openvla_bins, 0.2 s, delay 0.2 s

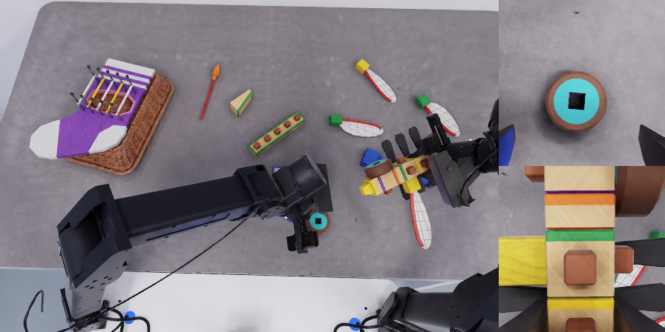R 324 -4 722, -38 10 92, -41 -91 -7, 31. L 125 107 780, 49 32 81, 8 91 -40, 78. Camera 824, 0 -39 -92

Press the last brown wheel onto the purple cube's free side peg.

128 128 128 128 128 128 45 131 130 134 128 128 130 227
